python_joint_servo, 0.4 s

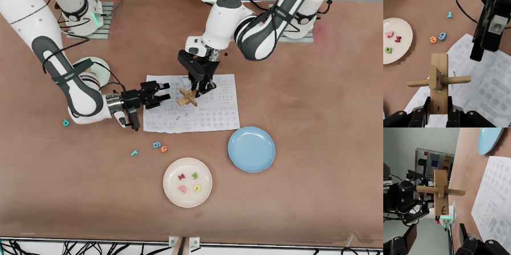R joints 3 36 20 -112 80 105 -65, 446 -70 184, -33 94 -10, 17 -5 -99, 66. L joints -29 15 -18 -125 29 162 -18, 449 36 184, 36 -27 -89, -78 -61 -13, 28. Camera 876 25 1043, -31 0 -95, -1 100 0
right.servo_j([0.051, 0.630, 0.356, -1.963, 1.398, 1.838, -1.134])
right.gripper.move(0.066)
left.servo_j([-0.498, 0.260, -0.310, -2.175, 0.507, 2.826, -0.321])
left.gripper.move(0.028)

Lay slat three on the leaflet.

right.servo_j([0.055, 0.630, 0.360, -1.952, 1.421, 1.844, -1.140])
right.gripper.move(0.067)
left.servo_j([-0.497, 0.208, -0.307, -2.233, 0.500, 2.842, -0.350])
left.gripper.move(0.000)
